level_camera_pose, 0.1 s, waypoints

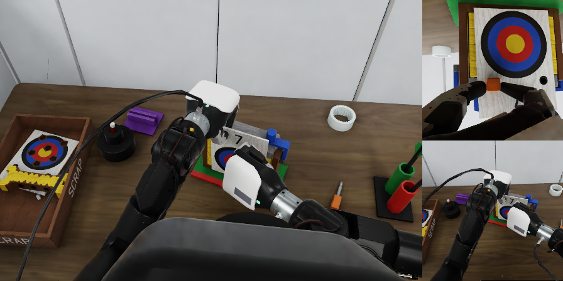R 90 671 463, 21 44 87, -97 -4 25, 16, tips -5 125 180, -4 159 176, -14 122 115, -33 124 111, -52 128 109. L 32 642 516, 23 96 13, 41 -22 89, 4, tips 9 133 173, 7 155 172, 17 123 114, 36 124 110, 55 128 108. Camera 815, 0 79 61, 100 0 0
R523668366521544587403496525016t500500500i500500500m500500500r500500500l500500500 L508661379523596513541478589004t500500500i500500500m500500500r500500500l500500500

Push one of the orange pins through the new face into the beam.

R523668367522543588404496526036t500493503i500505502 L508661379536593505538480590000
